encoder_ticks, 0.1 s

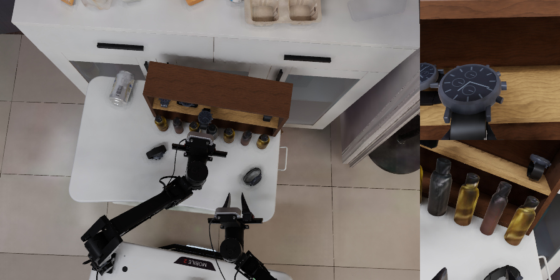R joints 62 73 29 33 52 -3, 281 -92 135, 97 11 -19, 17 -95 28, 40. L joints -42 102 73 24 -42 -6, 466 45 180, 98 1 -21, 1 -100 0, 21. Camera 171 -27 1394, 21 4 -98, 18 -98 0
2756,2884,2383,2419,2640,2009,40,1571,3207,2881,2320,1568,1976,21

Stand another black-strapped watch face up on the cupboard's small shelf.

2756,2884,2383,2419,2640,2009,40,1571,3207,2881,2321,1567,1976,0
